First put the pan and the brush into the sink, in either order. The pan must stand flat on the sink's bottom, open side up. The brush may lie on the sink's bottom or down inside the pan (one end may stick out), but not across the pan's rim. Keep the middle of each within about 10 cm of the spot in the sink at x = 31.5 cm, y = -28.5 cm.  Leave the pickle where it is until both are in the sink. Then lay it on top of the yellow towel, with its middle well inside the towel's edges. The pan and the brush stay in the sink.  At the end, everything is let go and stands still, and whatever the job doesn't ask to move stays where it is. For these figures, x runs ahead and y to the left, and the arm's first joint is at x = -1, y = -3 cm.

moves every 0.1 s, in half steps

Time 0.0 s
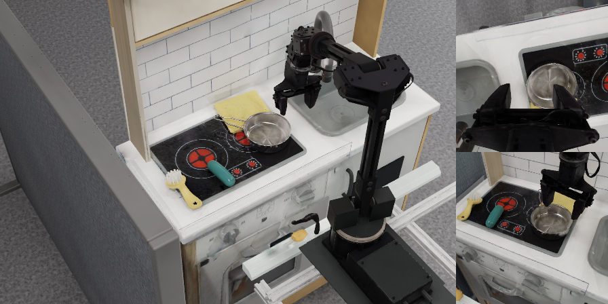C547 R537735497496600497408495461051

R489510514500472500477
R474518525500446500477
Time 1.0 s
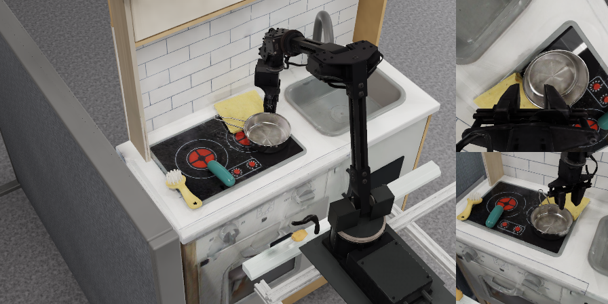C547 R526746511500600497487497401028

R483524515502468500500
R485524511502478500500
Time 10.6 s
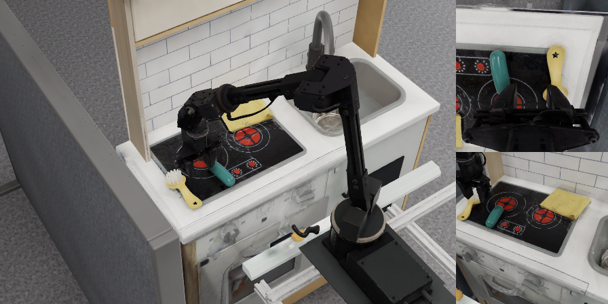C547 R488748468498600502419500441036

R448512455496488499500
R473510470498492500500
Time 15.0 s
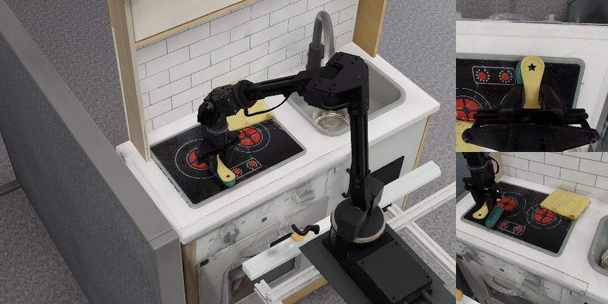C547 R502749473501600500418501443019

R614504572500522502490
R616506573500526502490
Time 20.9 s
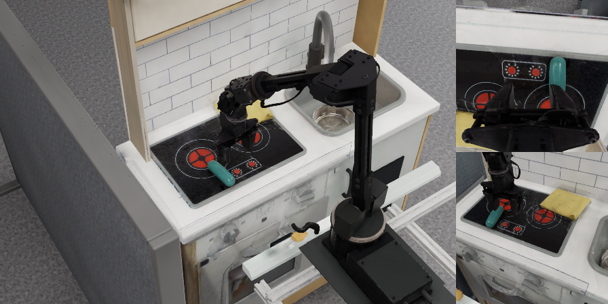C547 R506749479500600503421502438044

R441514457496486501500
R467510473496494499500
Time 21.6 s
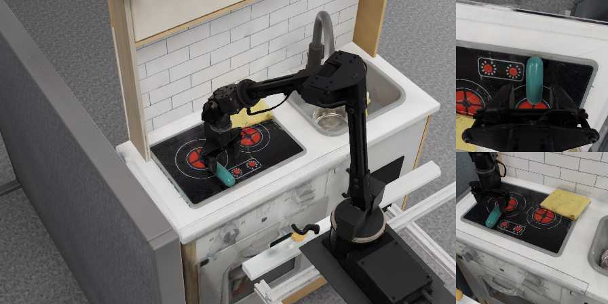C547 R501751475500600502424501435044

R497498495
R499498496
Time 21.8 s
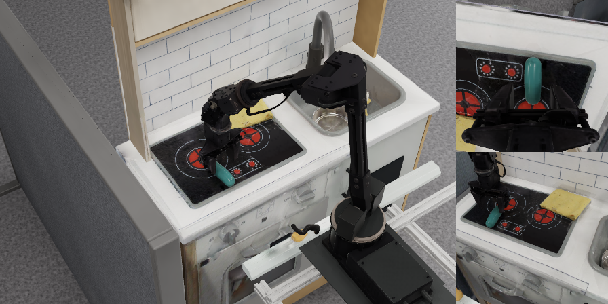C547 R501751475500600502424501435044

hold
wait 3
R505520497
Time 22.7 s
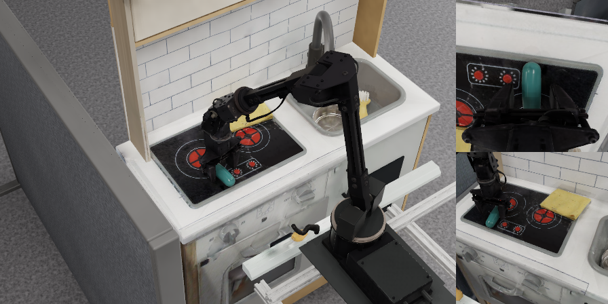C547 R500757475499600502424500435042

R505522497500498500492
R505512497498500500473
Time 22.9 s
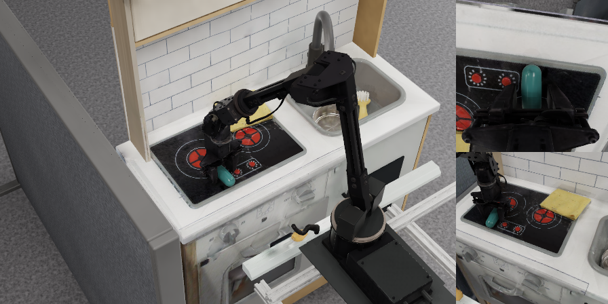C547 R501758474499600501424500435031

R504506499498500500476
R504506499500498498488
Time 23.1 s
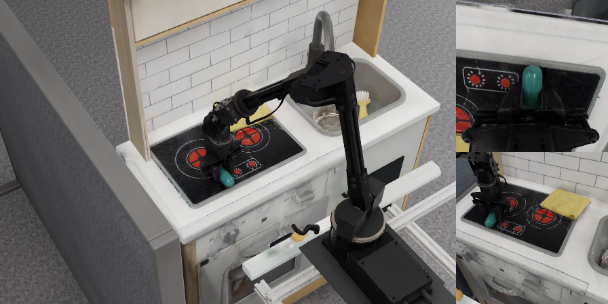C547 R500758474499600501423500436023

R504506499500498498491
R504504499500498498491
R504504499500498498491
R500488502
R497474505
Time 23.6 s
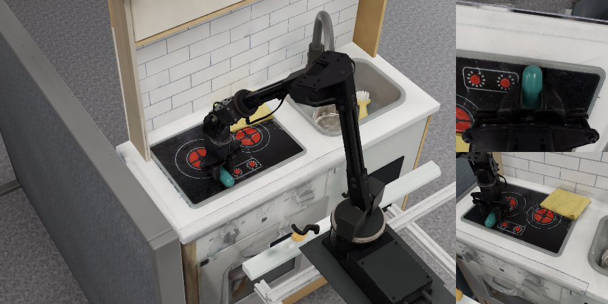C547 R501758474500600500423500436023

R496462509
R500456510
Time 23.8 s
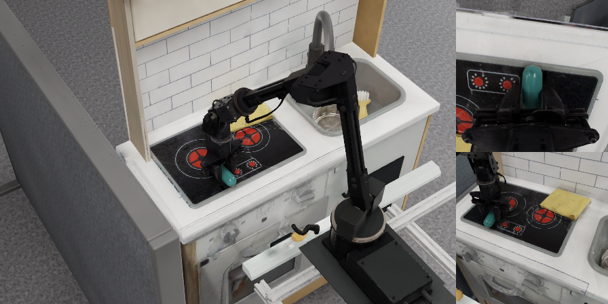C547 R501756473502600498423500436023

R498466510
R496482509
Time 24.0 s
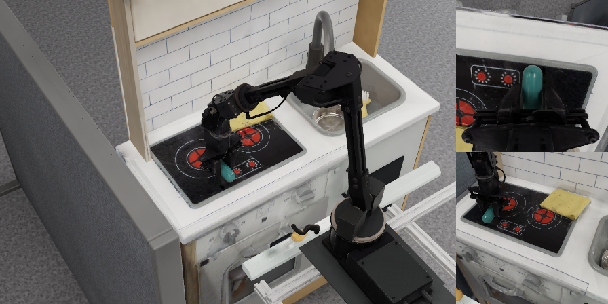C547 R501754474501600499424500436023

R499490506
R499492506
R497492505
R497490504
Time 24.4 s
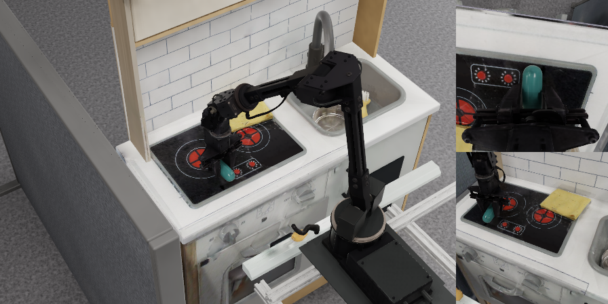C547 R501754474500600499424500435023

R499492504
R500496502
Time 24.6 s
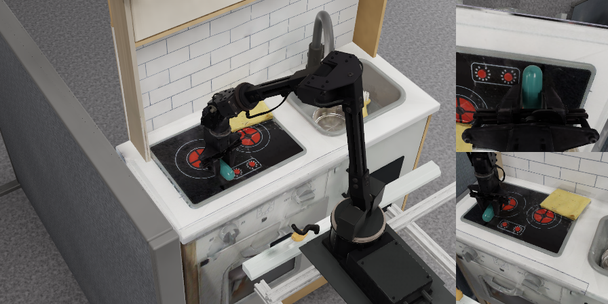C547 R501753474500600500424500435023

hold
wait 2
R503492515
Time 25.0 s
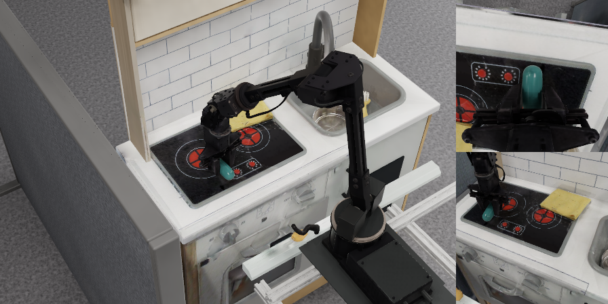C547 R501753474500600499424500435023

R508484530
R517488558
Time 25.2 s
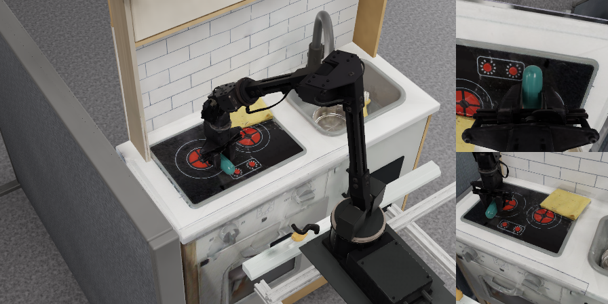C547 R501751477500600500425499433023

R527498577
R535502601500506500490
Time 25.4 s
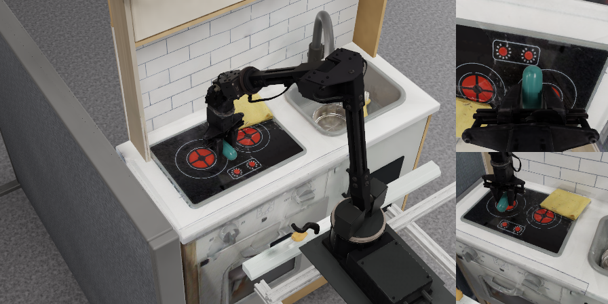C547 R502749486498600501426499433023

R542506613498508498490
R542508613498508498490
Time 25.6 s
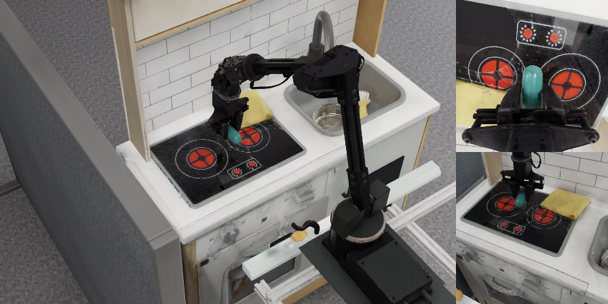C547 R505748496497600501426499433023

R543512609498508498490
R540518596498506498490
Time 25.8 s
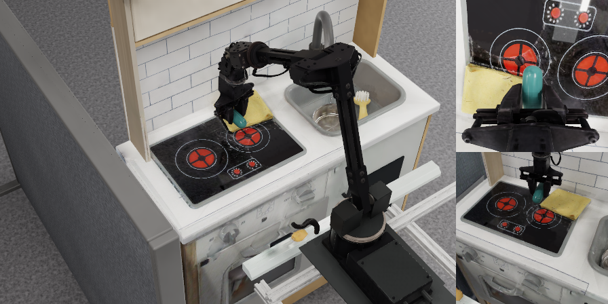C547 R508748507497600502425499434023

R538522585496504497490
R531528568496504497490
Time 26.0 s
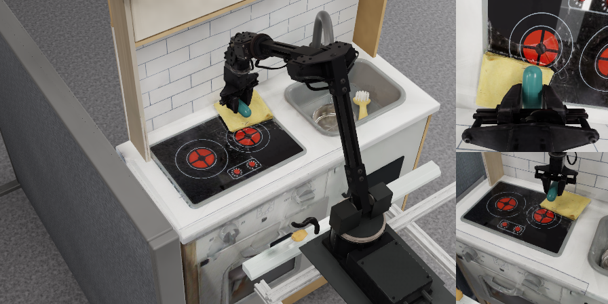C547 R510749515497600501425499434023

R527532559498504498490
R521540537
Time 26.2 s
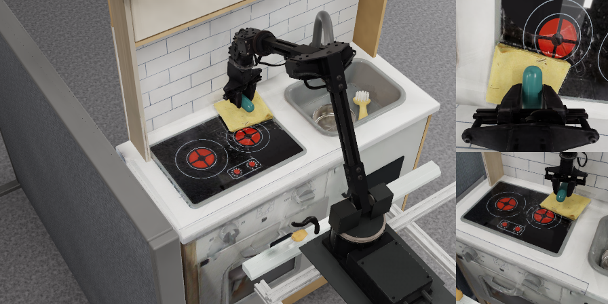C547 R512752520497600501424498435023

R516544524
R511540508
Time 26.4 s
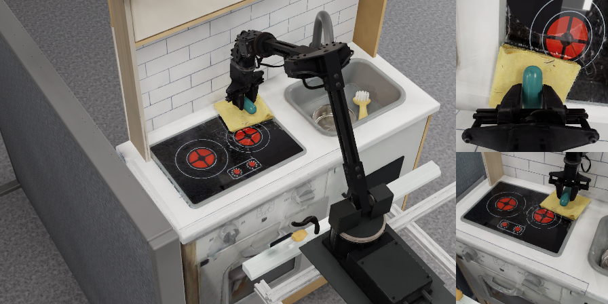C547 R513755521498600499424498435023

R509534498
R505522495
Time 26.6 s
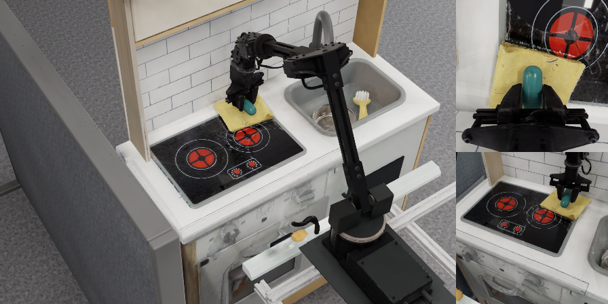C547 R513756522497600501424498435023

R505514497
R504512499
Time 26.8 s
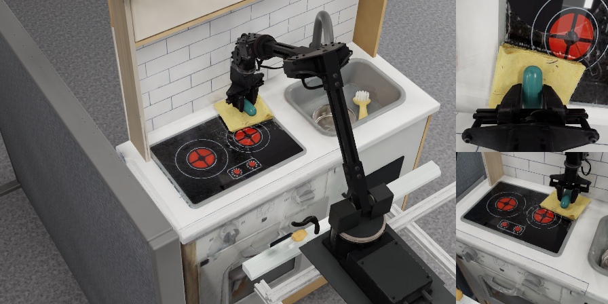C547 R513756522497600501424498435023

R504510499
R504512499
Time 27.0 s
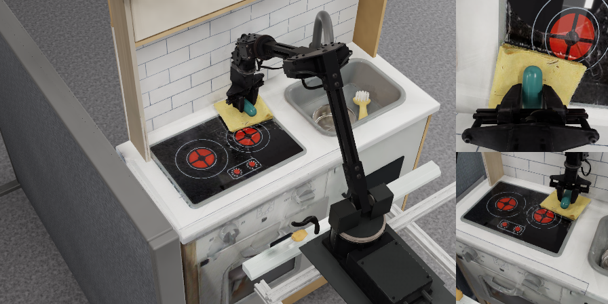C547 R513757522497600501424499435023

R502508498
R502506498
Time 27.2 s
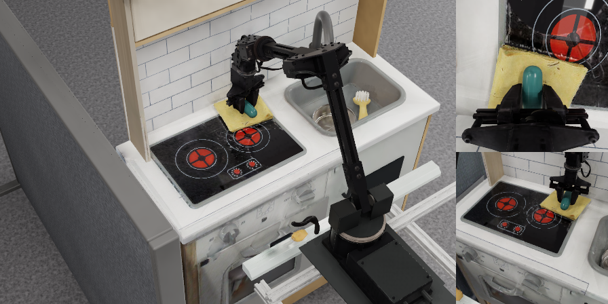C547 R513757522498600500424499435023

hold
hold
hold
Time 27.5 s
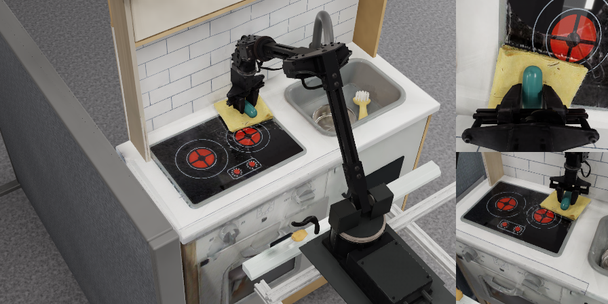C547 R513757522498600501424499435023

R500500500500500500520
R500500500500502500520
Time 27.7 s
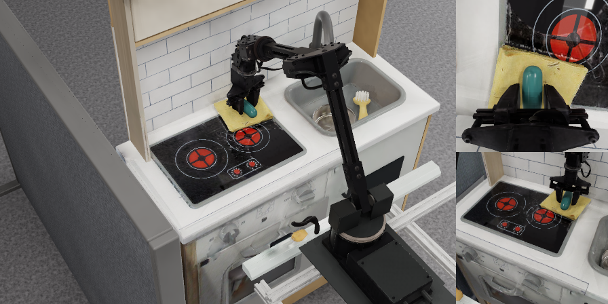C547 R513758522498600501424499435034

R500500500500500500514
hold
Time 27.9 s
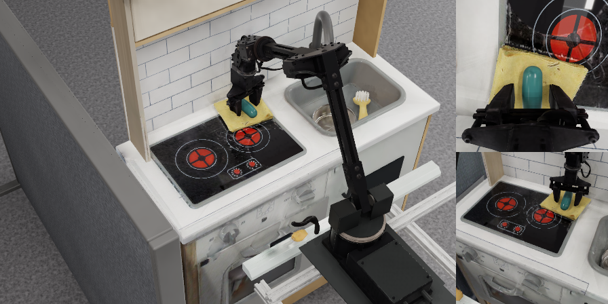C547 R513758521498600500424499435042

hold
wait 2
R499468504
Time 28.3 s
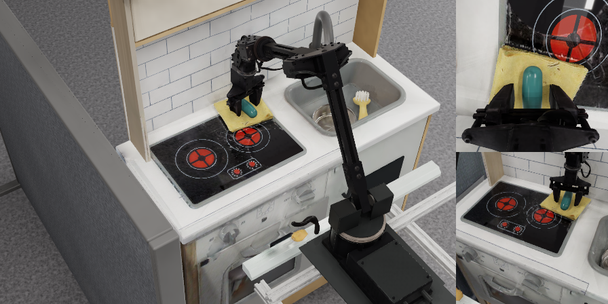C547 R513758521498600500424499435042

R499436506
R508414491
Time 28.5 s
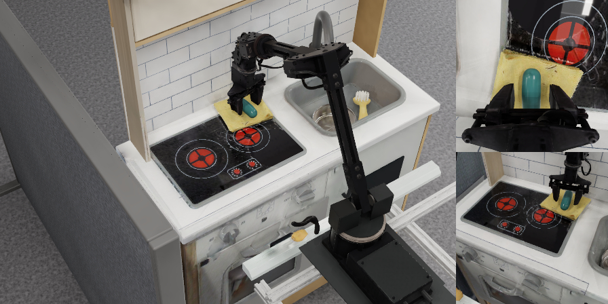C547 R514754520500600498424498435042

R514398480
R511430484
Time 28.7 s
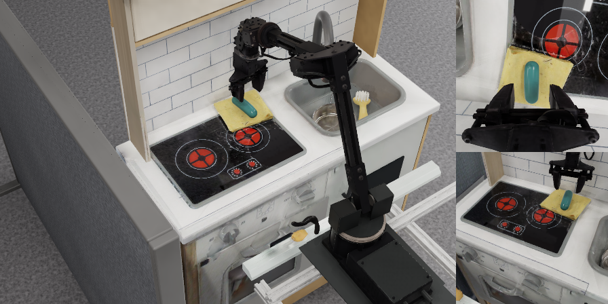C547 R515744520498600501424499435042

R506470493
R501492496
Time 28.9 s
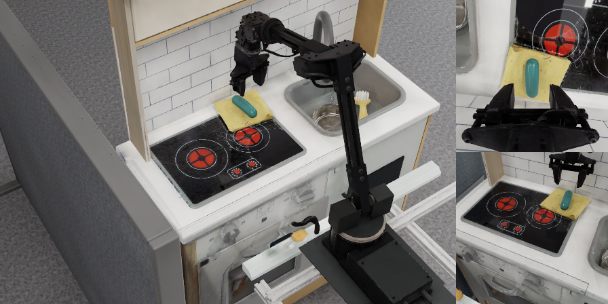C547 R515741519497600502424499435042

R501498496
R501496496
R501496496
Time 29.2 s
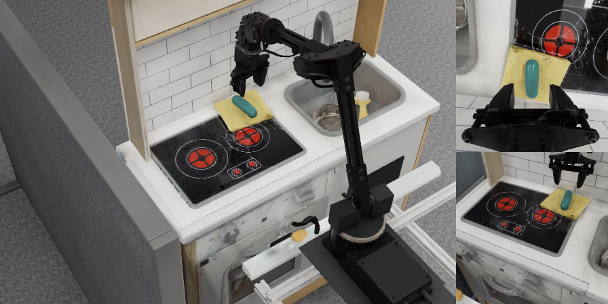C547 R515742519497600502424499435042

hold
hold
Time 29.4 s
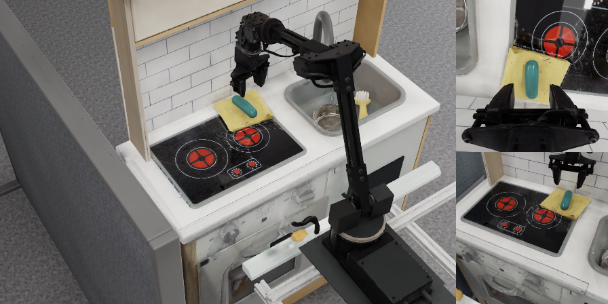C547 R515742519498600501424499435042

hold
hold
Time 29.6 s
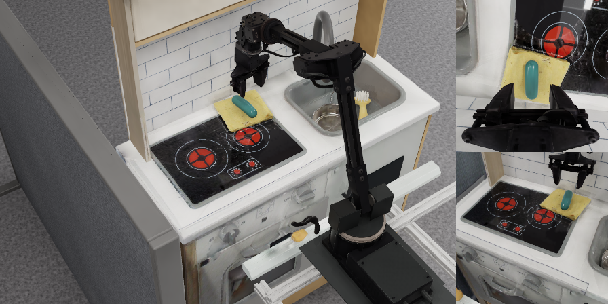C547 R515742519498600501424499435042

hold
hold
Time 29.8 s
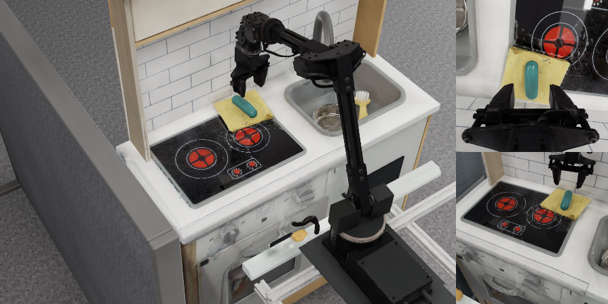C547 R515742519498600501424499435042

hold
hold
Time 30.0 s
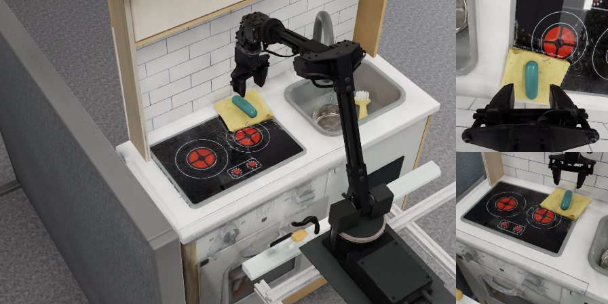C547 R515742519498600501424499435042

hold
hold
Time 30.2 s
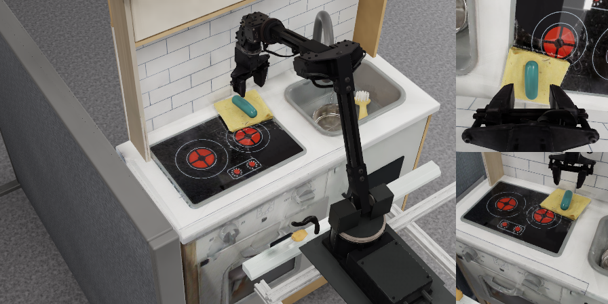C547 R515742519498600501424499435042

hold
hold
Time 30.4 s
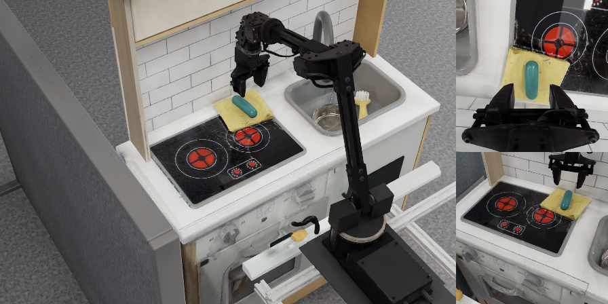C547 R515742519498600501424499435042

hold
hold
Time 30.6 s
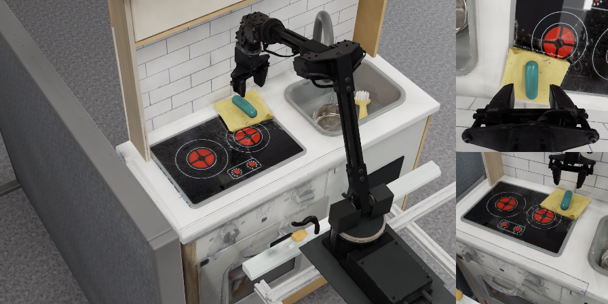C547 R515742519498600501424499435042

done
